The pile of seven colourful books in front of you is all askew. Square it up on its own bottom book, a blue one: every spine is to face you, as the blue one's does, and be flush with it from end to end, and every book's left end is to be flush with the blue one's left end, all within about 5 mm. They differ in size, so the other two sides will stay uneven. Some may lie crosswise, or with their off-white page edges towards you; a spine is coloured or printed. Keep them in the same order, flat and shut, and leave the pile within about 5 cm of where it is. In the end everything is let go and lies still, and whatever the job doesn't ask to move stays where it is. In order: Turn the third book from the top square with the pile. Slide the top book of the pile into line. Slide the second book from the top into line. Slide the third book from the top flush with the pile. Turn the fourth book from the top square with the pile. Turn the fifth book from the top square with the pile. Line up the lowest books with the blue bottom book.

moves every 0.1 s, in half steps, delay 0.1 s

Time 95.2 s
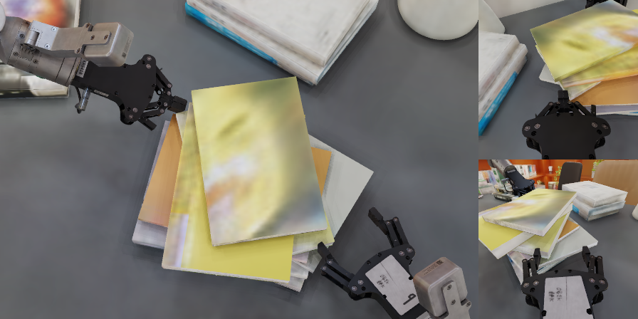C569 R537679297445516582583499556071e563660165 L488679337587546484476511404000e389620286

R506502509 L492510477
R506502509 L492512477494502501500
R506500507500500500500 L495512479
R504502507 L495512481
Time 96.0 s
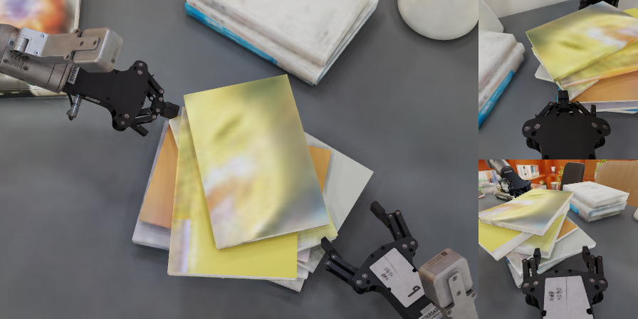C569 R538680299443516581582499558071e565661168 L485679335588545484477510403000e387619285

R504500509 L492512477
R504500507 L495512481
R503500505 L498512482
L498512484
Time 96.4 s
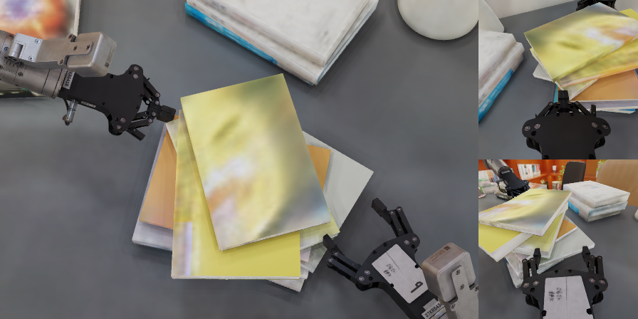C569 R538680300442517580581500559071e566661169 L484679334588544485478510403000e386618284

L498512484
L498512484
L499512486
L500512485
L500512485
L499512486
R500500502 L499510496
R500500500 L498508507
R502500500 L509506512490504492500
R501502498 L520504516485504481500
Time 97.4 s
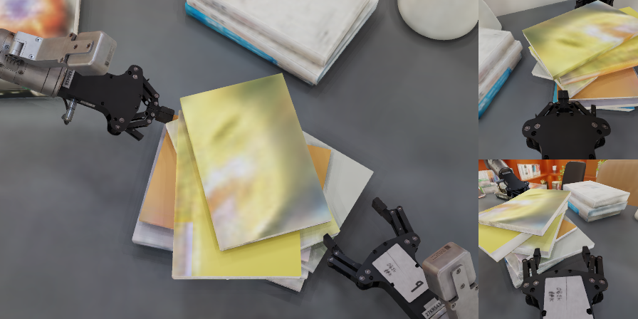C569 R538680300442517580581500559071e566661169 L484680335588544482477507403000e387619285

L519504512488502484500
L516504506497500495500
L516500500
R503500503 L509498487500498498500
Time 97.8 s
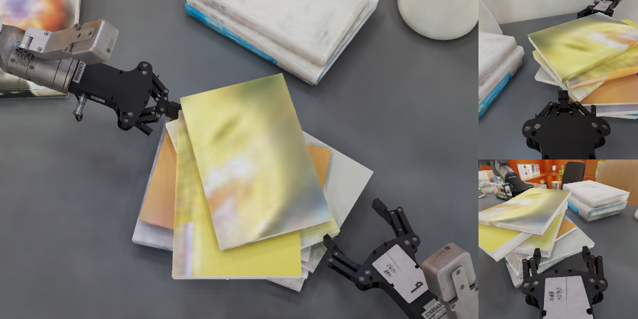C569 R538680300442517580581500559071e566661169 L487681336591535479476503403000e391625287

R504498507498498500500 L500498475
R505498513498496500500 L486504470497496497500
R507498519498494500500 L482504469495494495500
R507500521 L481506466493494496500
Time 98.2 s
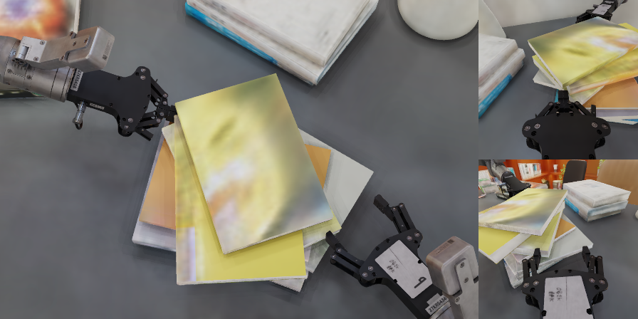C569 R539680301441518579580501560071e567662171 L487680334593533483480504402000e389623285

R505500521498496500500 L481508466495494495500
R502500518499494502500 L483508467495494497500
R503500520499496502500 L483508465495494497500
R503500520497496503500 L484508463495494497500
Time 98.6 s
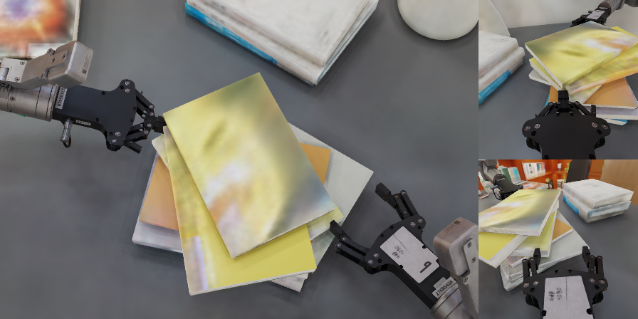C569 R540680305438518576578503563071e569663176 L483679330595529488487502401000e384619281

R501500518 L484510463495496497500
R499500521499496502500 L486510462495494497500
R497500521497496503500 L486510462495492497500
R497500519497496503500 L488510460495494497500
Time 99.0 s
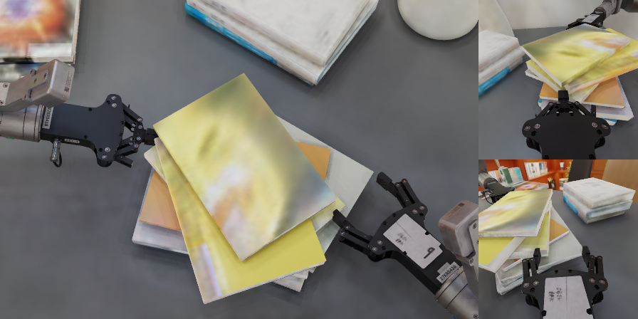C569 R541680309436519574576505565071e571664181 L480679326597525495494502400000e381614278

R495500520497496503500 L490510459495494497500
R493500520495496503500 L489508457495492497500
R492500518497496503500 L492508459496494499500
R490500519497496503500 L494508458496496499500
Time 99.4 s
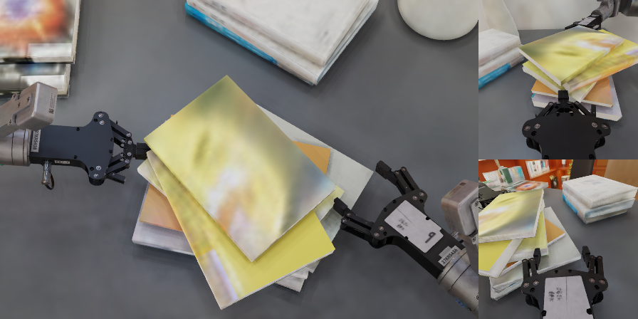C569 R541680312434520572575508566071e572665186 L478679321597523502502501400000e379609275

R490500519497496503500 L494506460496494499500
R488500517497496503500 L494508460496494499500
R489500513 L497506464498496499500
R486500512497496503500 L498506466498498499500
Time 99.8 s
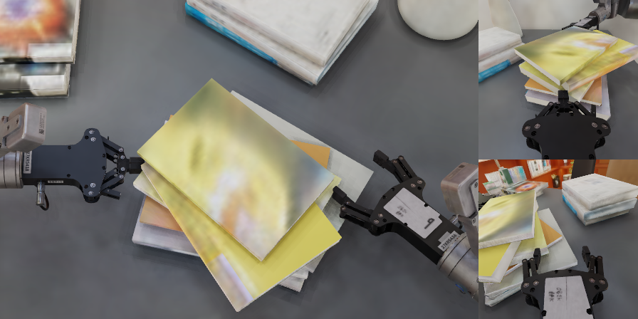C569 R541681316433521571574511567071e573665191 L476679317597522508509500400000e378605274

R486502512 L498506466498498499500
R486500512 L499506469498498499500
R486500510499496502500 L501506471496498501500
R485500508 L501506473498498500500
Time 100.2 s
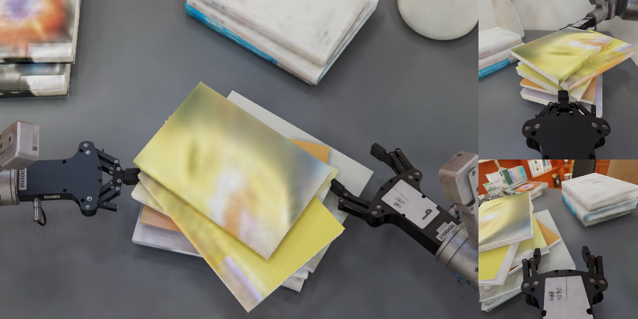C569 R540681319432521570573512567071e573665194 L475680314597521512513500401000e377602274

R487500505497496503500 L502506475
R486500503 L502506477496500499500
R484500504 L502504477
R485500506 L502504475498500500500
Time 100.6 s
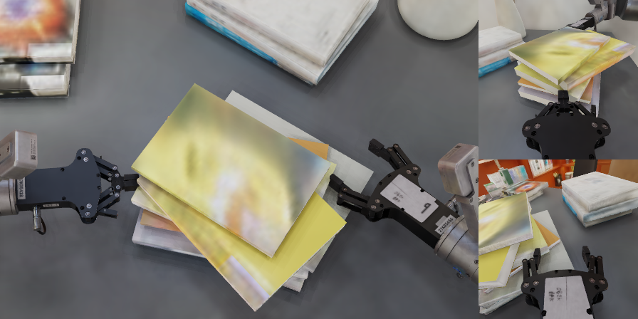C569 R540681320431522569572514568071e573665196 L475680312597520515515500401000e377601273

R485500506499496502500 L500504477
R484502504 L502504477498500499500
R484502504 L503504479498498499500
R484500504497498503500 L502504477
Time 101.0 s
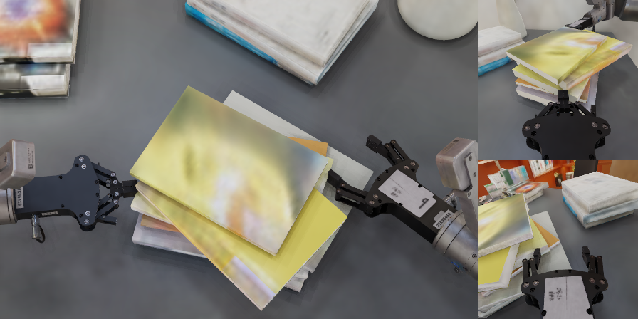C569 R539681321431522569572515568071e573665197 L474680310596520517518500402000e377600273

R483502504 L502504477498500500500
R483500504 L503504479498498500500
R483500504499496502500 L502502477
R483500504499494502500 L502502477498500500500
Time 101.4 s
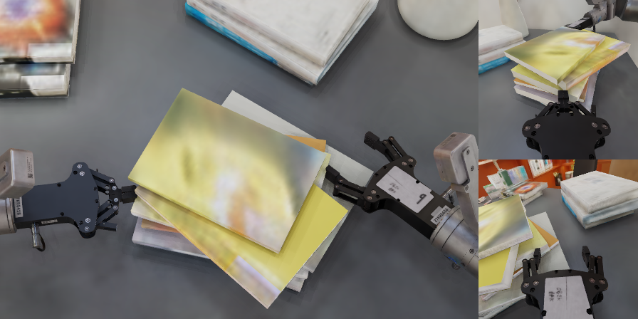C569 R539681323431522569572516567071e573665199 L474680308596520520520500402000e377599273

R482500502 L501502481
R485500500 L502502485
R487500499 L503502489
R487500497 L503502489
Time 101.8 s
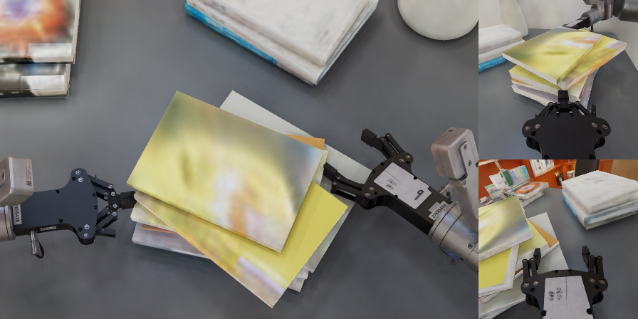C569 R538681324430522568571517568071e573665200 L474680307596520521521500402000e377598273

R487500497 L503502489
R487500497 L503502489
R487500497 L503502489
R487500497 L503502489
R487500497 L503502489
R498500499 L497502497
R506498499 L492500502
R507486496 L489500505500500500540
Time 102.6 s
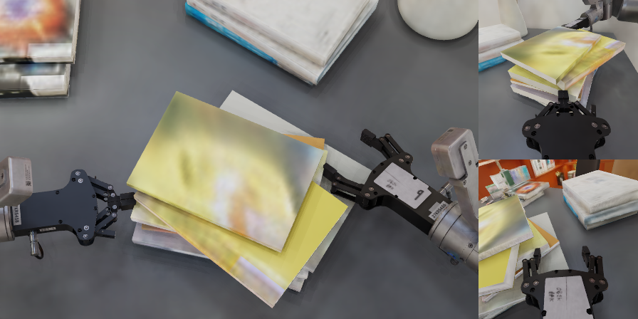C569 R538681323429522567570517569071e573665200 L474680306596520520520499402000e377598273

R509474494 L487498505500500500540
R506468490 L486498503500500500540
R505472488 L489498499500502500540
R502484491 L493502498500502500528
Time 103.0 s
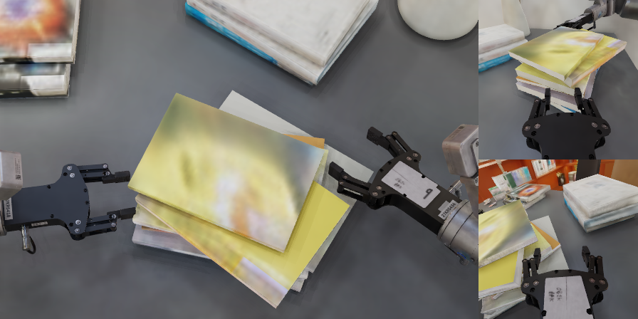C569 R539677322429522567570517569071e574665199 L471679308596520521521500402048e377597273

R497486488502502500500 L493500498500502500514
R494482483504502499500 L492498500
R493478479 L488498503
R495478479504502499500 L488498503500502498500
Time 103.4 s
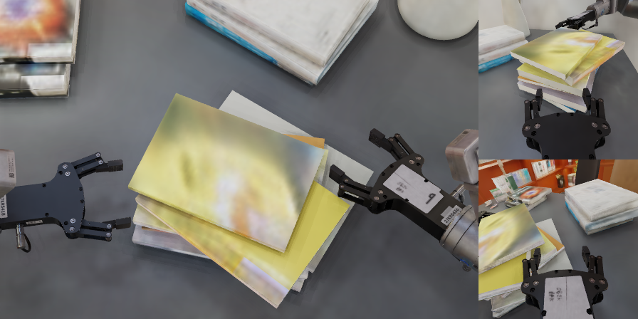C569 R539673320430521568571516569071e574665196 L470679308596520520520500402068e377597273

R497486486 L492498500
R492492485 L494498501
R491488480504502501500 L497494503500502498500
R488486476 L495490505501504496500
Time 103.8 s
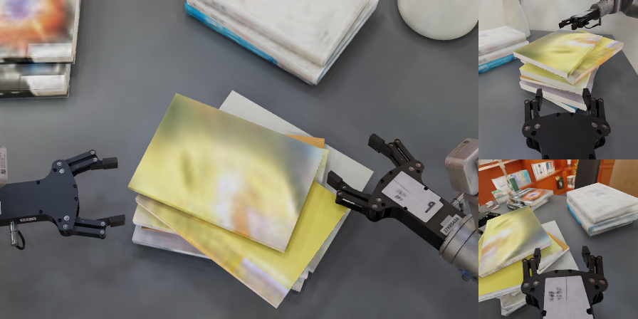C569 R538670316431520569572514568071e574665192 L468678308596519519520499402068e377596273

R487488474504502499500 L496488507
R492492484 L498494507
R490494484 L501492504501502498500
R489492480504502499500 L503490505503504495500
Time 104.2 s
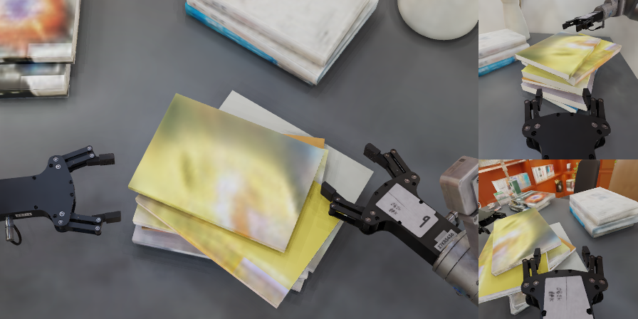C569 R535668312431518571573512568071e572665187 L468676309597517518518499402068e377596273

R485492475506502499500 L504488507503504495500
R483494473504502499500 L504488509501504496500
R490496484 L503492505
R490496484502502500500 L505494505501502496500
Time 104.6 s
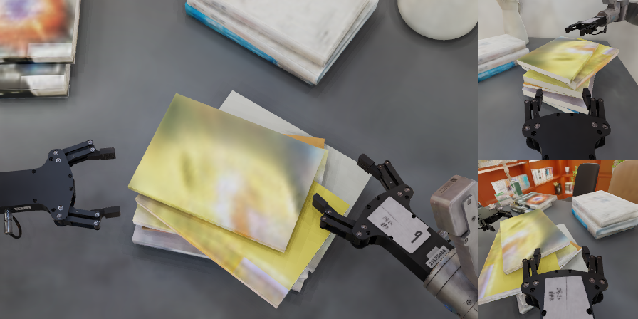C569 R533666308433517572574510567071e570665182 L468674310598514515516499401068e377597273

R486496479504502499500 L509492504501504496500
R481496474506502500500 L510490506503504495500
R482498476 L510490508503504495500
R488500484 L507494504
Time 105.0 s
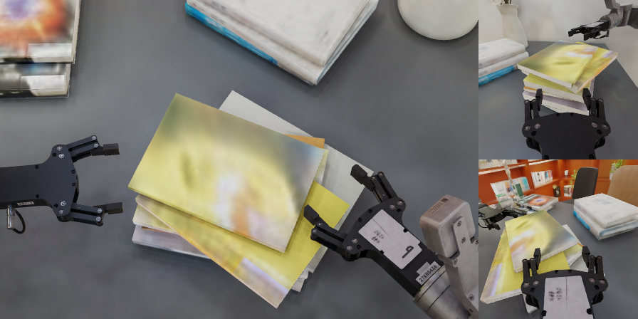C569 R530666304434515574575507566071e568664177 L469673311598511513514499401068e377598273

R488498484504500499500 L507494504501502496500
R483498480506502499500 L509494504501504496500
R480500476504502499500 L512494505503504495500
R480502476504502501500 L512494505503504495500
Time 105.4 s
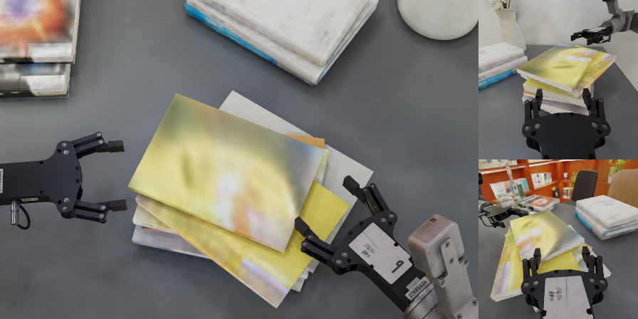C569 R527665301435513575576505565071e566663173 L471672312599508511511499401068e377600273

R486500485 L509496502
R484502487 L509496504
R483500488504502499500 L509498504500502498500
R482502486 L511496501501502496500
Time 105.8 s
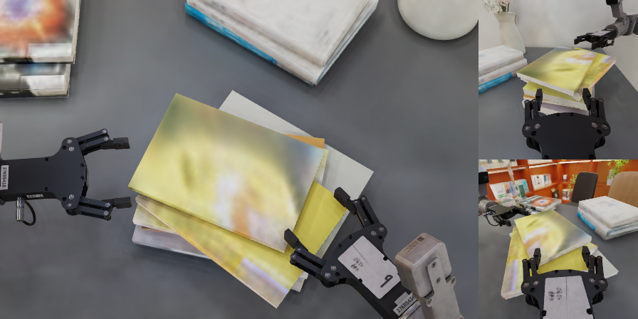C569 R525666298436512576577503564071e563662169 L472671312599507510510500400068e377602273

R482502486 L509498502
R485502489502500501500 L509498502501502498500
R487500491504502501500 L507498502
R489502490 L507498502501502498500
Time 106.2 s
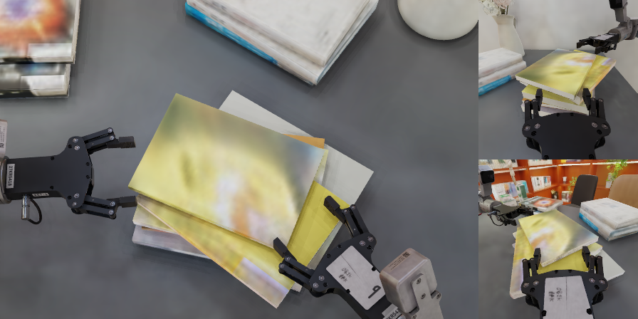C569 R522667296437510577577502564071e562661166 L474671312599505509509500400068e377603274

R490500494 L505498503
R491502498 L504498501
R490502500 L504500501
R490504500 L506500500
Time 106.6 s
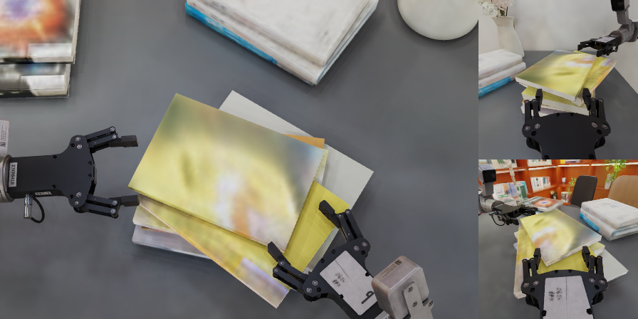C569 R520667295437510577578501563071e560661164 L475671313600504508508500400068e377604274

R492504500502500500500 L506498500
R492504500 L506498500
R492506500 L508498500
R492506500 L508498500500502498500
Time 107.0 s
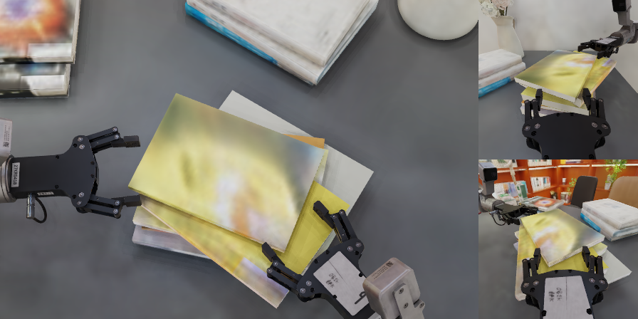C569 R519668295437509577578500563071e560661164 L475671313600504508508500400068e378605274

R490506500502502501500 L506498500
R490504500 L506500500
R489506499 L506500500
R492504500 L506498500
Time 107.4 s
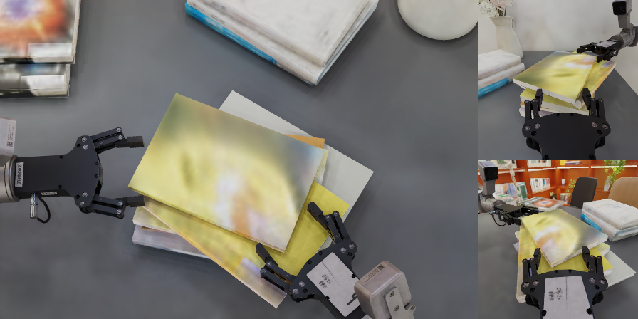C569 R517669295438508578578500562071e558661164 L476671312600504508508500400068e378606274

R492504500 L506498500
R494502501 L504498501
hold
hold
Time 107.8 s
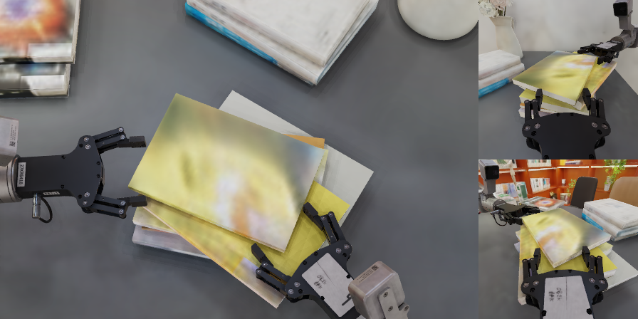C569 R516670295438508578578500562071e558661164 L477671313600504508508500400068e378606274

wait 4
R501500504 L506500499
R500500508502498500500 L511500495502498500500
R498500509 L512498497
R498500509500496500500 L511500495500496498500
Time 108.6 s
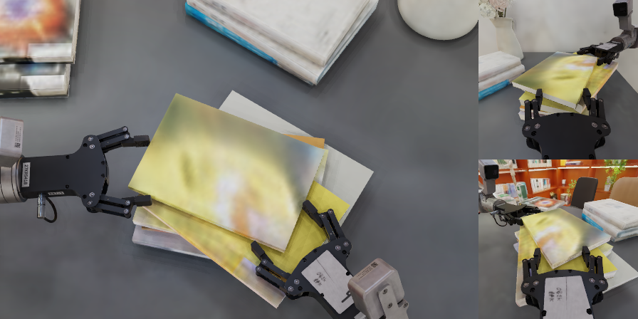C569 R516670296437508578578499563071e558662165 L479670313600503508508501400068e378606274

R495498503 L507502494
R494498500 L503502487
R490498492500502500500 L502504485498504500500
R486498487 L502504483498508500500
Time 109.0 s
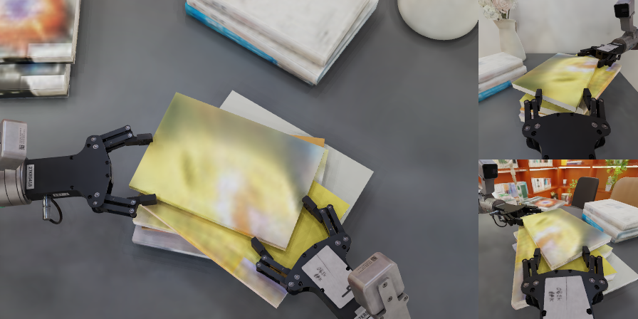C569 R516670297437508577578499563071e558662166 L480670313599503511511501401069e378606274

R484498479500504502500 L499504482498510500500
R483498475500506502500 L501502481498510500500
R480498470499508502500 L501502481498512500500
R478498468499510502500 L499502482500514500500
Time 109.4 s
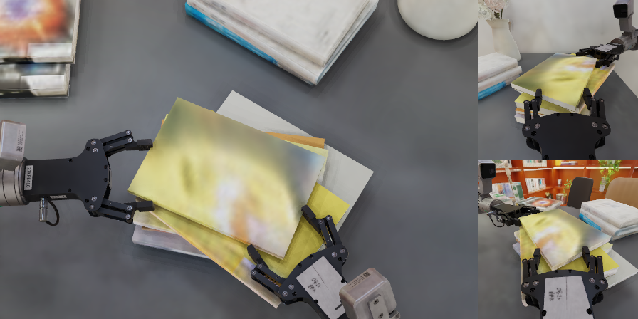C569 R515670294442508581581498558071e555660161 L479670311600503505505500400070e378607274

R479498474499506502500 L500502485500512500500
R481498474499504502500 L502502485498512500500
R481498472500508502500 L502502483498514500500
R479498472500508502500 L502502483500512498500
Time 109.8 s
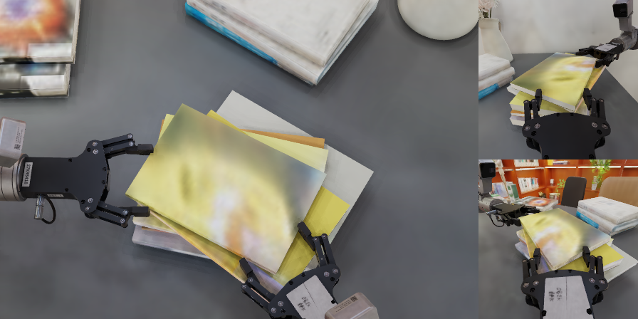C569 R513670289448508585585498552071e551656155 L479670309600503497497500400070e378608274

R478498470499508502500 L502502483500512498500
R478498470499508502500 L501502481498514500500
R482498476499506504500 L502502483498512500500
R483498480499504504500 L502502483500510500500
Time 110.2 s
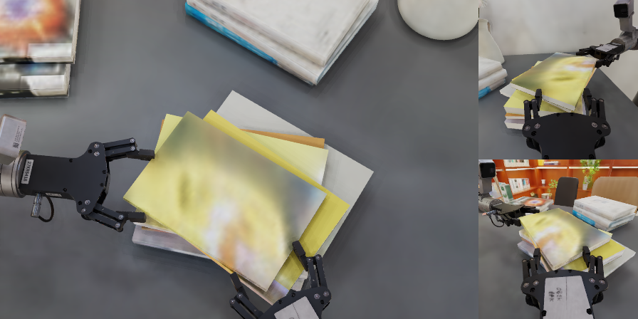C569 R511670285455508589589499545071e547651148 L479670307599503490490500400070e379609275

R482498478500506502500 L504502483500510500500
R483498480 L502502483500510500500
R483498484499502502500 L502502485498510499500
R496498491 L502500491498506499500
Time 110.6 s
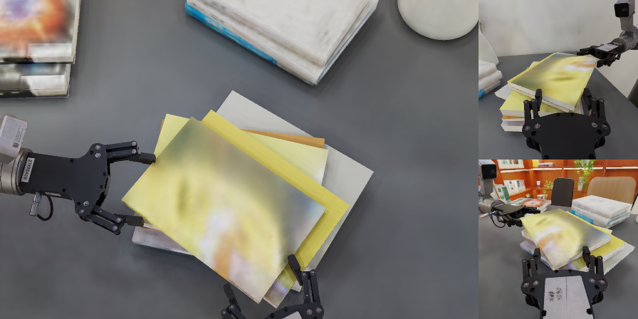C569 R510670282459508591591499541072e544647145 L478670306599503485485501401070e379610275

R502498493 L502502500
R507498496 L500502502
R509500496
R511500493 L499500504
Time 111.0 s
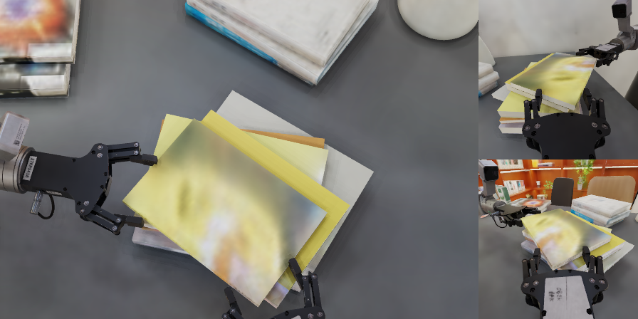C569 R510670281459508591591500541071e544646144 L479671306598502483483500401069e379612276

R511500493
R509500494
R507500494
R507500494 L499500502
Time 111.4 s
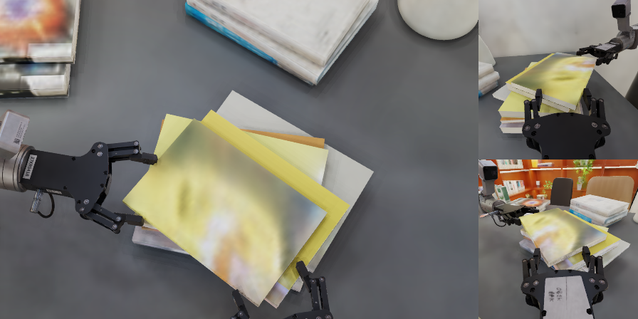C569 R512670280459508591591500541071e546645143 L479670306598502483483500401069e380612276

R509500494 L501500504
R509500494
R507500494
R507498494 L499500502
